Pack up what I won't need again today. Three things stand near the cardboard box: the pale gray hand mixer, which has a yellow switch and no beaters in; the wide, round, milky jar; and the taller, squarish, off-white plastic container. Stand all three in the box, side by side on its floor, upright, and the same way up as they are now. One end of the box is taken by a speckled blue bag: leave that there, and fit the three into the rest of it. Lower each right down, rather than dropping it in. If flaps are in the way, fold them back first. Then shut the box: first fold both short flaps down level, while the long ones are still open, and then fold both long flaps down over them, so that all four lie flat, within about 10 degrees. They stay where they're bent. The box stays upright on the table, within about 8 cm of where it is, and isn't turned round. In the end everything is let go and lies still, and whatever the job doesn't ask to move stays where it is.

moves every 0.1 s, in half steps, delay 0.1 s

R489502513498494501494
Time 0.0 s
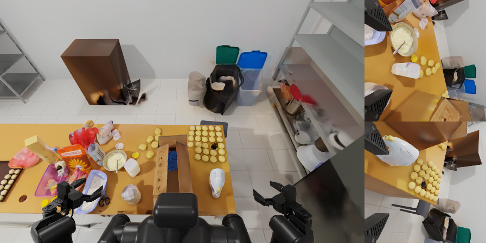C551 R603740333467558574593504538108e587752237 L380740338529557577593502463108e392746229

R480506529498490504494
R460512557495478508482
R445514578492470510484e567472548
R431518598490462511471e581462570
R428522605488460512478
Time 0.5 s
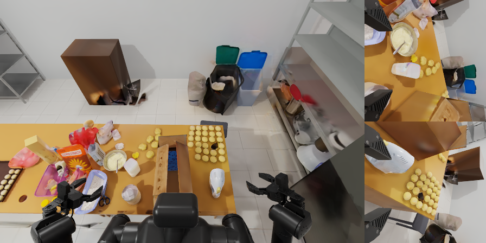C551 R594743346452559565584510553090e596748246 L380740338529557577593502463108e392746229

R415516606489456513466
R407506604489454513475
R395488585491452508468
R386474570495450503479e541432620
R380456545503450493479e531428608
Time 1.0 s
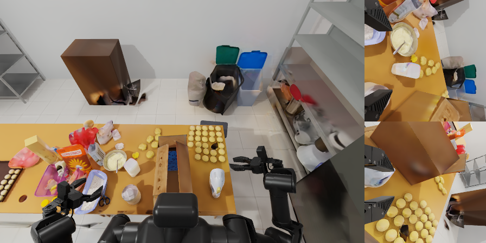C551 R573745368428558538559524577051e609740270 L380740338529557577593502463108e392746229

R383448527507454484488
R379434506508456483486
R382426495509458485491
R382422488512460485488
R379422487512460485491
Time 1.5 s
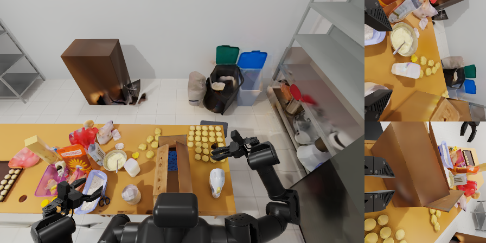C551 R540731373424565507522516596024e611722298 L380740338529557577593502463108e392746229

R377424484512458485488
R379424483511458487491
R379434478511456484490e437412592 L512500512500506496500
R377442472513452483493e429406583 L524498523499510491500
R400464467512458474490 L549498545498520482485
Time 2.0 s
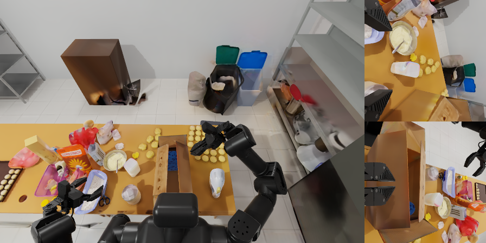C551 R512715368433573488490508599010e600707321 L380740339531557577592501462108e391746230

R421484464511466465495 L566498563499530475485
R436508457514474454500 L582498581497538469473
R445522452516478446500 L590496590497540464479
R457542442517476443500e414382520 L597494593496542463472
R467554438517476440500e406386508 L597496593496542463481
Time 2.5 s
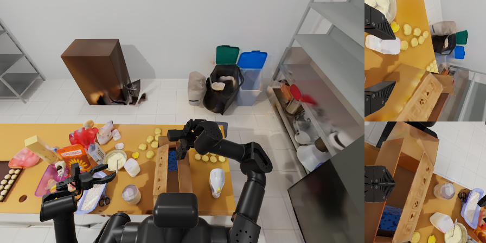C551 R493713358466592480464507593000e580685335 L398739355562547563577481439084e380745248

R476558442517478440500 L603492587496544463472
R475560440517478443500 L607488580498546462480
R485558453514482454500 L612484568500544477474
R491554463510484463500e410452483 L615482558502542492482
R505566478506492480500e454484493 L623472544509540518481
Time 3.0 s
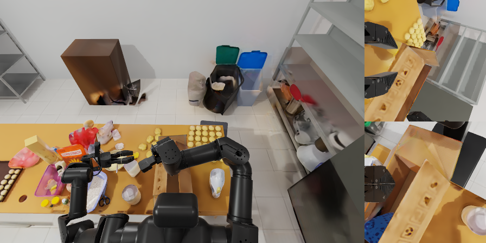C551 R485728343515598491452515586000e553665336 L424736376592524531539461416048e375743278

R515574491505498492500 L625472536515536540488
R530560491 L628460518521534546484
R534536494497498499500 L631458507520536544489
R549486503499494503500e558470488 L630456502519536542485
R561452505498490504500e580444470 L629456501520536544489
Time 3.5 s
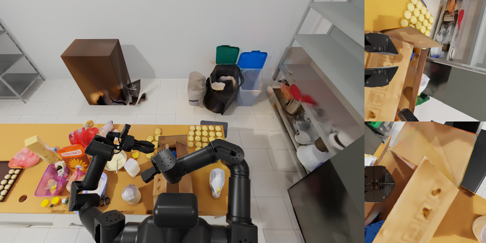C551 R491742340523597493449518584000e553665336 L459728383585552504516481403022e381727310

R577438514500490504500 L618464501521536546487
R587452512500488504500 L604474502519536547491
R593476511499488505500 L583490505516532549488
R594490508499486505500e616492445 L569500509515530552493
R575504503499490505500e587494451 L545518512512524554500e576386540
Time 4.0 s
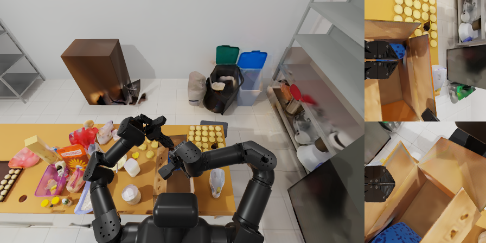C551 R508732342520598494440517578000e575658329 L483723384560580493492498400002e398707333

R554506504500494504500 L527530514509518558500e576390529
R524494502 L496544521510516559500
R503478501 L485554518509518558500
R485456502e483462487 L478556518506514552500
R479440504e477452481 L481548514505512546500e565454503
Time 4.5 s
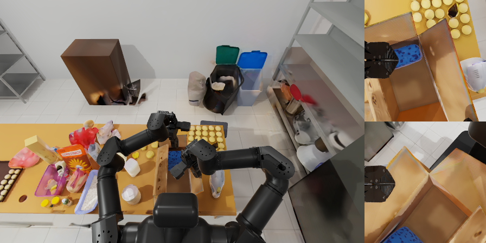C551 R519731342518598494435516574000e589658321 L489731387513599494473498404000e418686340

R484446508 L484534512504508533500e547456497
R489462505 L485520514506506525500
R494480501 L491510508505502511500
R497490502e495484491 L498504501
Re496488493
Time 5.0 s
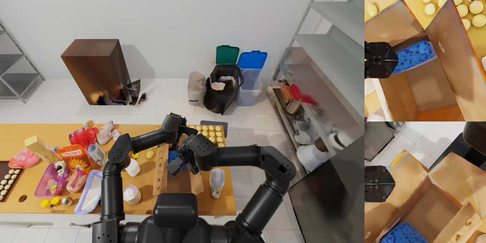C551 R516721342517598494435516574000e585650319 L486739389487599498467493406000e429679341

hold
hold
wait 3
R514492508500492500500 L497516499
R527486517501484502500 L495532499
R552480531501474506500 L489558497
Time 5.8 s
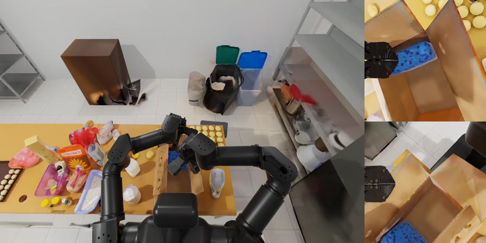C551 R517719343518598496432516571000e587650317 L486741390487599499467494406000e428679341

R570480542502464508500e577528457 L487574498e492516502
R565498533501472509514e567528459 L481552495e490500499
R553510521499480510509 L471516499
R543522513496476512528 L463468501498500501500
R543528513493474516522 L455440499496500500500
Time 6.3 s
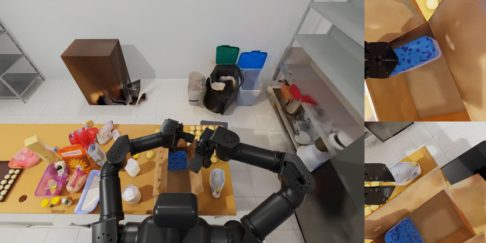C551 R531718351511599501414509551010e602657309 L481750389487599498467493406000e424680340

R547540511490472518540e544548476 L443426502495498499500
R552548513491470520531e538546477 L436428502495496499500e460446477
R555554513491470520540 L424442502495494499500e456448473
R551556511491470520533 L413452507497494499500
R544554511490472518540 L409476501495494499500
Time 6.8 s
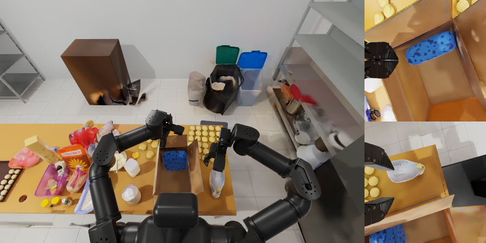C551 R541727354497600496403498526055e611669305 L467736389488599493469489406000e415671336

R538550509492472517532 L415490498492496498500
R533550508490480511529 L433502499492498498500
R530550507489490502517 L451506500495496499500e481484484
R524570509483494492509e471502541 L481490500e503468489
R523590511478496483500e454500559 L496468505
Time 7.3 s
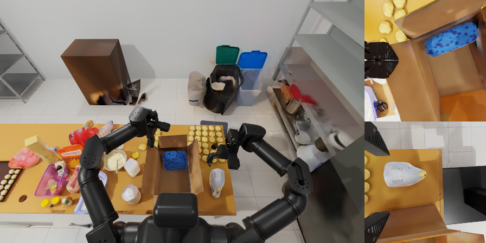C551 R551740356489598486401489506106e611677309 L449733389490599486472484405000e404669331

R517578508480498482500 L500444504501502502500
R508558505484500486500 L490432504500504500500
R503528501491500494500 L447448502500516496500
R502512499 L409474497499526494500e444490466
Re489476505 L392506481499526494500e427498458
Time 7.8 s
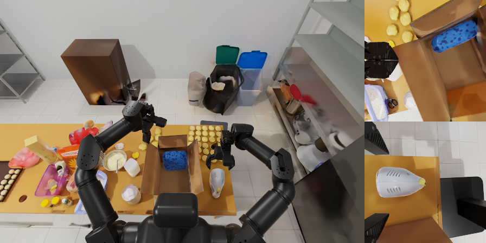C551 R554754358499597474400501505108e603677318 L442722389489599487463484408000e403664328

Re486470504 L401520469500526496500
R504498500 L423542451494530494514
L444556443492536491513
L460576426489544486535
L467590415485548483528e444540462
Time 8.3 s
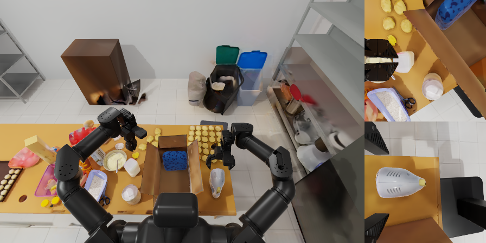C551 R554754358499596474400501505108e602675319 L423728381492599487441485421009e386668319

Re488474503 L474598408486548485540e451540462
Re486474504 L477600404487546487528
R505496504 L482600401487546487538
L484602402484546486527
L486594408483548484540
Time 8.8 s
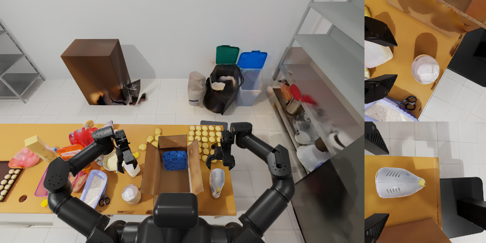C551 R554754358500596474400501505108e600672319 L416755356498598478410489459064e373681309

L486588412483548484530
L488572427490536487529
L493560439492524491517
Re491484501 L502536454495510491509
Re491484501 L509520464498502492500
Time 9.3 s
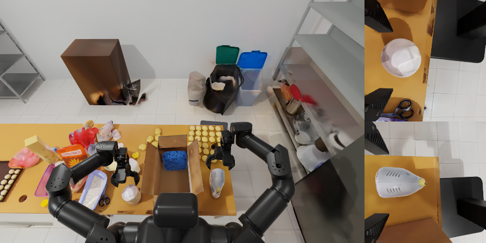C551 R554754358499596474400501505108e600671319 L413772339500596470401496489105e369689306

R505500501 L506508482
L502502492
L499500498
hold
hold
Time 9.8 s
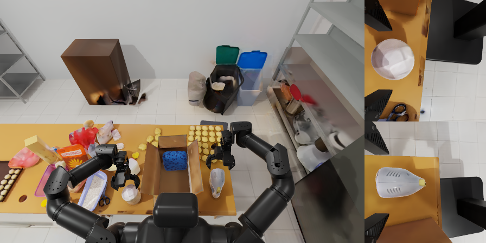C551 R554754358499596473400501505108e599670319 L414775335503595469400500490108e368691304

hold
hold
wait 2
L501516497
L502530496
L505544492
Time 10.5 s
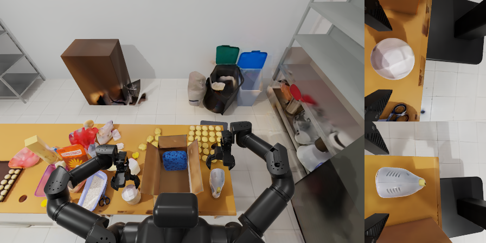C551 R554754358499596473400501505108e599669319 L414777334503595470400500490108e368691304

L506550491
L504548491
L502546492
L503540493
L503534493
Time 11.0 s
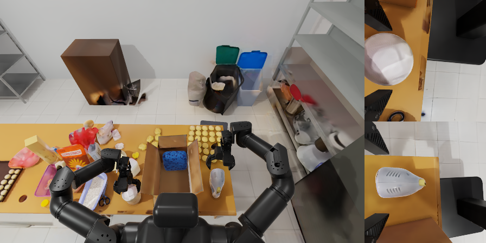C551 R554754358499596473400501505108e599669319 L414787333503595470400500490108e369694306

L502520496499500498468e501518502
L502506499499500498468e499514498
L501500502499500498472
L501500502500500500476
L501500502500500500476
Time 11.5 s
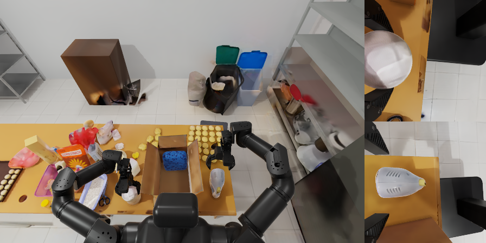C551 R554754358499596473400501505108e599669319 L415792332503595469400500490101e369697306

L501500502500500500476
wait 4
L502484499
L502468499
L502432503
L501408506
L506388529503488498490
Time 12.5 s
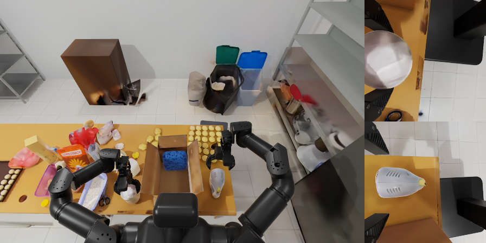C551 R554754358499596473400501505108e599669319 L415783332503595468401500490101e368695304

L510380548504474500490
L512378565507466500490e495480489
L513382572506464499490e501480497
L515384575506462499490
L514384576506460499490
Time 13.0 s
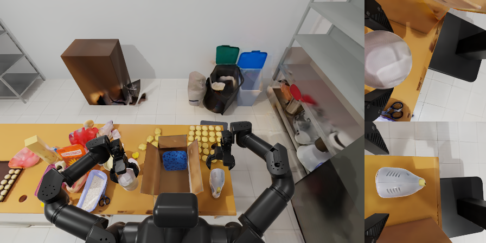C551 R554754358499596473400501505108e599669319 L417754345511595471407500464101e367688302

L514382576506462499490
L511382575507462500490
L519380570507458500490
L526378566506456499490
L545386550506462499490
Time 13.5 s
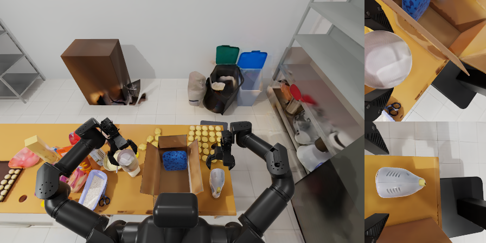C551 R554754358499596473400501505108e599669319 L422725363520596481426502433101e372678306

L560394533504466500490
L584416500502492499490
L600434476499516498490
L610462454497524499490
L613480440497524499490
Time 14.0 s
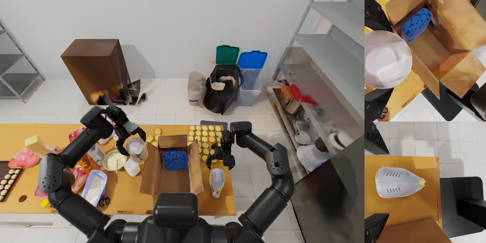C551 R554754358499596473400501505108e599669319 L441705365523596483434502425101e380666312

L614500433497524499490
L613514431497526499490
L608534431497516499490
L603550435498508501490
L592568439
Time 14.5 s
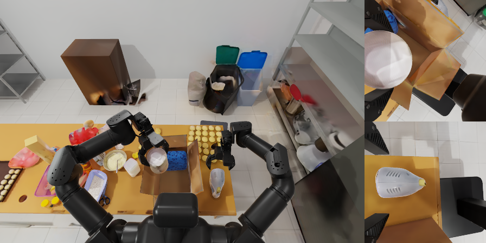C551 R554754358499596473400501505108e599669319 L470708349521595477423502437101e390660317

L587580442
L572580449497504502490
L562572455497504502490
L544552468
L529534475
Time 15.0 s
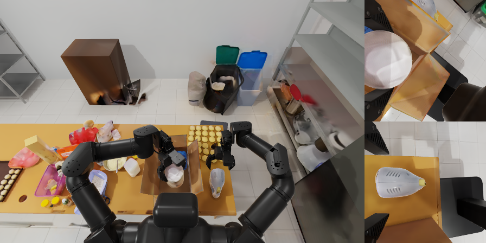C551 R554754358499596473400501505108e599669319 L489725338520595476421501438101e399659323

L514516489e508514514
L504504495e501512509
hold
hold
hold
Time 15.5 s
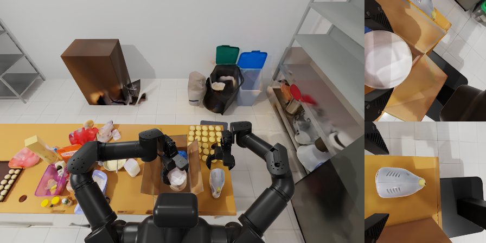C551 R554754358499596473400501505108e599669319 L493730336519595476421500439101e402661326

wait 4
L501518502500502500490
L502536503500504500490
L501574502
L500600500
L497620495e501574532
L498626492e501586532
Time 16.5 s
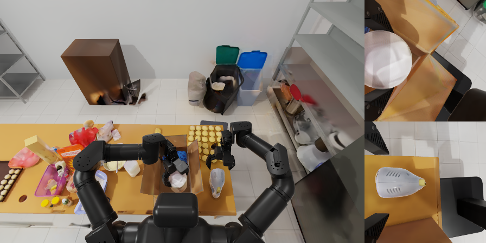C551 R554754358499596473400501505108e599669319 L493745337519595476420501440101e402667330

L501628490
L499630491
L498624492
L498614492e509580515
L499586491e506570510
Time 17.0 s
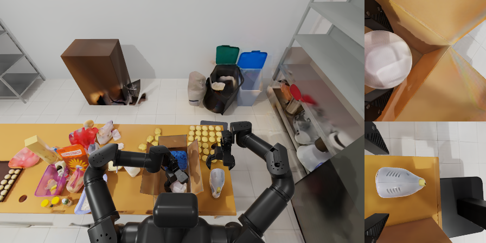C551 R554754358499596473400501505108e599669319 L493776337519595476420501440101e404685336

L505564485
L508544486
L507536481
L505526485
L503522489
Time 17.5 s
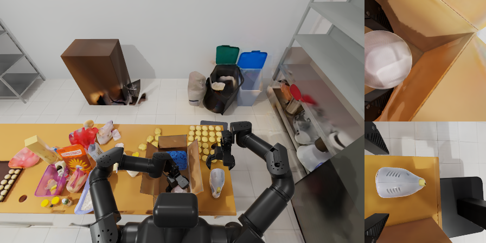C551 R554754358499596473400501505108e599669319 L495789334519595475420500440101e406695337

L501514495
L501506497
hold
hold
hold
L500502500500500500514
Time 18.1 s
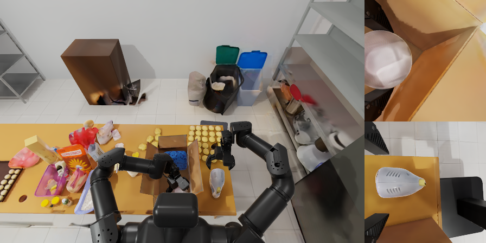C551 R554754358499596473400501505108e599669319 L495791333519595475420500440101e406696338

L500502500500500500508
L500502500500500500507
hold
hold
hold
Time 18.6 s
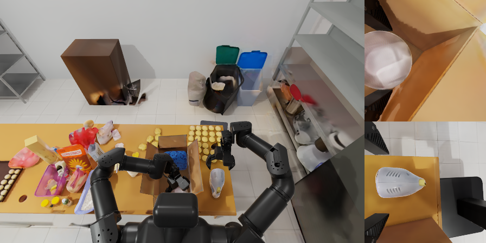C551 R554754358499596473400501505108e599669319 L495791333519595475420500440108e407696338

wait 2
R502514499 L500484500
R503528498 L500468500
R506544494499502503500 L501440502
R506552494 L499420503
R504552491 L499396510
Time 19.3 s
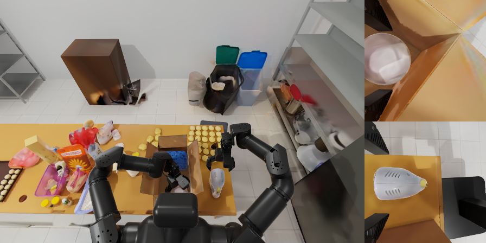C551 R555760358499597474400500505108e600672320 L495783333519595474420499440108e405692337

R499548491 L497384514e474468485
R496546490 L491372520e471472483
R496546490e510536501 L486370520
R498546489e510538501 L460382534503500505500
R497548488 L435396547507500515500
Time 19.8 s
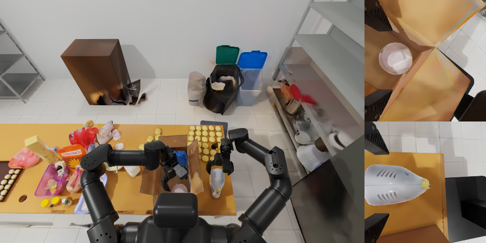C551 R556772357499597474400500506108e601678321 L491754336517595474420498440108e399683333

R495542489 L416410554509500518500
R496536490 L408420556510500520500e469472472
R497520495 L398434560509498518500e466480471
R498508497 L398442560507496515500
R497502499500502500460 L391454564504476502500
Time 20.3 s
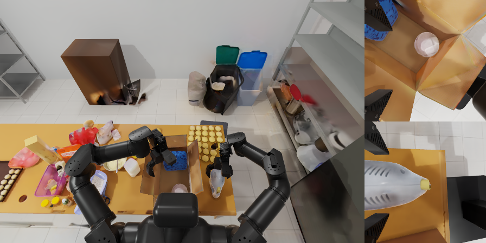C551 R556780355498596474400500506108e601683321 L468734349501598480420488441108e391675326

R497500499500502500460 L390464562501460490500
R498500497500500500460 L383480562498454485500
R502500499500500500473 L385490561498454485500
R501500497500500500473 L387514560499454487500e449524447
R499500498500500500473 L389534556501456486500e456528452
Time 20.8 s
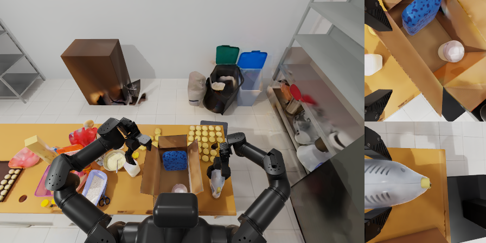C551 R555780355498597474400500506089e601683321 L442728364514597482441494419108e377678314

L400566547507480500500
L410588541512504516500
L433608529511514519500
L440616525510512517500
L451608516508512516500
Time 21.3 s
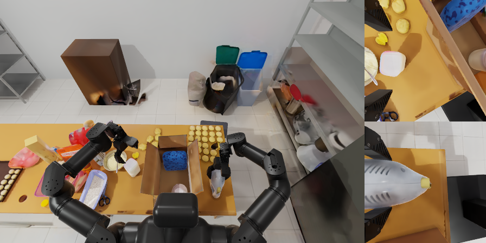C551 R555780355498597474400500506089e602683321 L418745377512599493451500413108e371685308

L458596512507510512500
L470568509505506509500
L476548503501504506500
L492522502
L497508499
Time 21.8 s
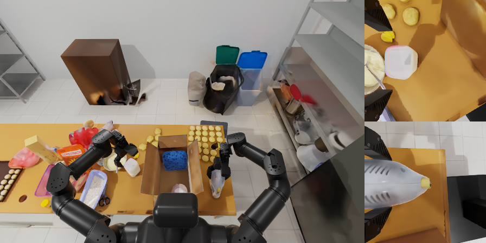C551 R555780355498597474400500506089e602683321 L409766380501600499444500417108e371690309

hold
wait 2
R500484500
R500468500
R500430507
R499402510
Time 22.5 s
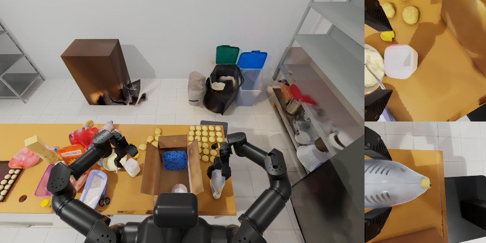C551 R555778354499596473400501506089e602682321 L408767380501600499444500417108e371690309

R498378520504514502490
R498366524504528502490e525462461
R501360532505538501490e527464456
R497358533507540503490
R496356535507540503490
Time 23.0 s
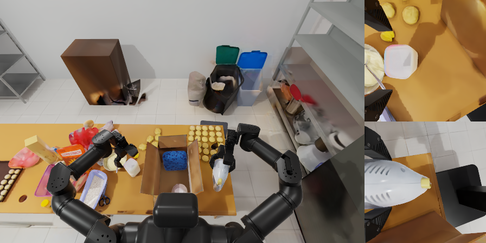C551 R556750357494596473403501523089e606673313 L408767380501600499444500417108e371690309

R499356536505542501490
R498358534505544501490
R494356536507544503490
R481356538507548503490
R471356537507552500490
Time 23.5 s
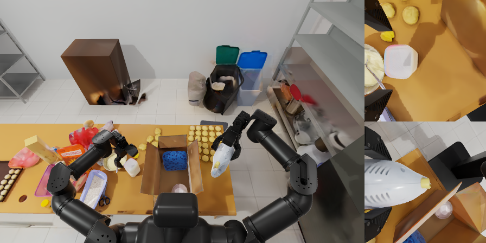C551 R555717364484596478419500558089e607661305 L408767380501600499444500417108e371690309

R444370532507554503490
R424382530504554507490
R399416522504554510490
R380440519504554510490
R373480503501552506490
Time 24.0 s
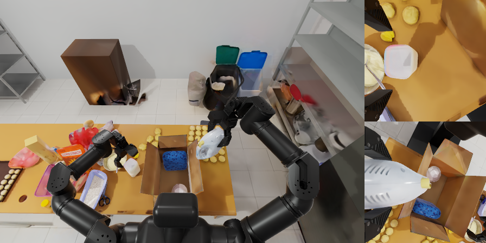C551 R536689372470595491462497592089e597645302 L408767380501600499444500417108e371690309

R370506498502554503490e446464512
R382538483499550498490e443476526
R387558476497546495490
R401578469495544491490
R410586471498540492490
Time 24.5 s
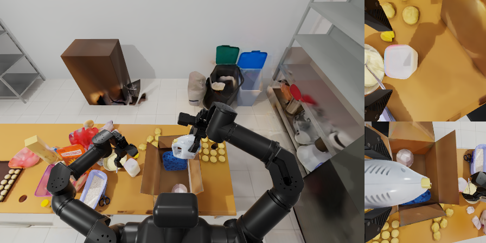C551 R509697371468595503506499600089e583636306 L408767380501600499444500417108e371690309

R419578472497534495490e436512549
R429566480496532498490e440510539
R444542490498522501490
R463528497500516500490
R484508508503510501490
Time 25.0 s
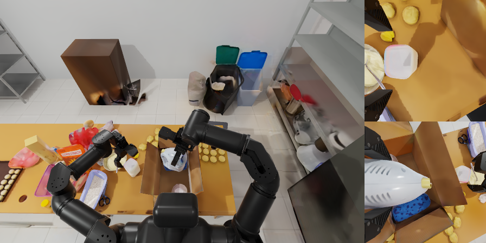C551 R490718363476597508537501593089e566637315 L408767380501600499444500417108e371690309

R492494510
R496486512
R495486510
R495486510
R495490508
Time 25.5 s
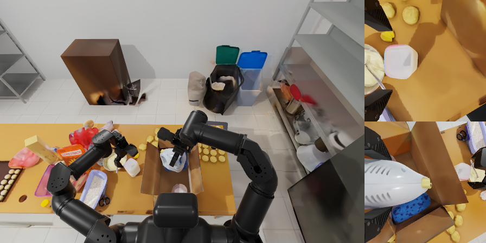C551 R489719363477597509539501592089e564636315 L408767380501600499444500417108e371690309

R498494504
R498496501
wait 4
R497518502
R495534503500504500490
R499576498
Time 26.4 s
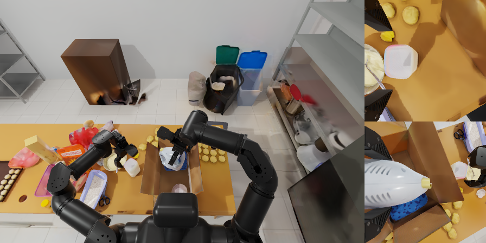C551 R488718364475596511539499592089e564636315 L408767380501600499444500417108e371690309

R504604495
R506626491e518560552
R506632491e518574560
R502636487
R500634484
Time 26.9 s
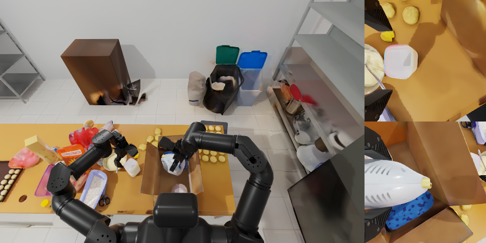C551 R487744366476596513542498591089e567648325 L408767380501600499444500417108e371690309

R505630485
R508624486e506586544
R505600485e508576535
R503576482
R501550490
